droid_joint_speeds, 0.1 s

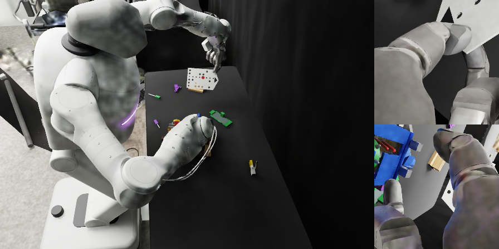R joints 85 -53 -7 104 -53 14 -25, 383 -32 190, -42 60 -68, -87 -4 49, 47, tips -51 -67 200, -48 -124 200, -24 -78 97, -5 -82 91, 16 -87 80. L joints 112 -8 -103 42 48 40 -30, 538 320 202, -38 -45 -81, 22 80 -55, 0, tips -38 90 188, -39 96 188, -25 77 99, -5 79 94, 14 83 85. Camera 259 -829 1058, 8 68 -73, 99 -12 0

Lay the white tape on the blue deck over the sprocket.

[0.01, 0.00, -0.01, 0.00, 0.01, -0.01, 0.00, 0.47, 0.000, 0.000, 0.000, 0.000, 0.000, 0.000, 0.000, 0.000, 0.000, 0.000, 0.000, 0.000, 0.000, 0.000, 0.000, -0.03, -0.02, 0.10, -0.06, 0.12, 0.11, -0.10, 1.00, 0.000, 0.000, 0.000, 0.000, 0.000, 0.000, 0.000, 0.000, 0.000, 0.000, 0.000, 0.000, 0.000, 0.000, 0.000]
